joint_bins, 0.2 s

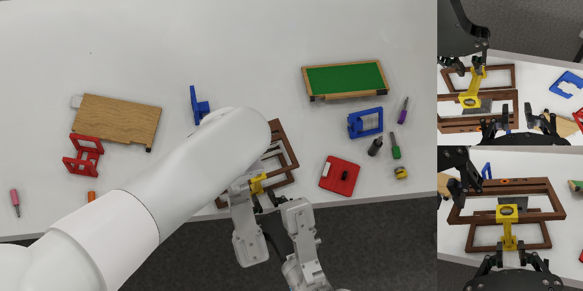R joints 18 21 -63 -81 40 -3 -35, 507 -28 40, 91 24 -34, 25 -97 0, 22. L joints -87 9 114 -60 10 -20 -61, 528 52 110, 18 4 -98, -24 97 0, 23. Camera 193 89 1060, 38 -5 -92, -12 -99 0

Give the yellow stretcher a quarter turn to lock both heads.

128 128 128 128 128 128 128 81 128 128 128 128 128 128 128 79
